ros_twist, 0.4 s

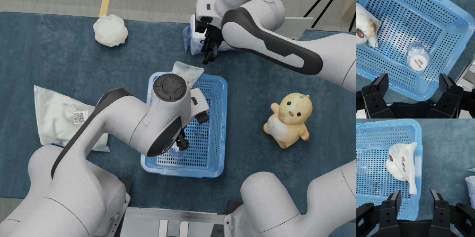R 470 5 219, -27 23 -94, 96 17 -24, 40. L 198 46 243, -2 -3 -100, -81 -59 4, 70. Camera -67 -15 1288, 28 5 -96, 20 -98 0

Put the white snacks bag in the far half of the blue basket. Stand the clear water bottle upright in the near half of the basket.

right_twist: {linear: {x: -0.001, y: -0.109, z: 0.032}, angular: {x: 0.01, y: 0.01, z: 0.01}}
right_gripper: {position: 0.040}
left_twist: {linear: {x: 0.028, y: 0.097, z: 0.026}, angular: {x: -0.01, y: 0.01, z: 0.00}}
left_gripper: {position: 0.070}
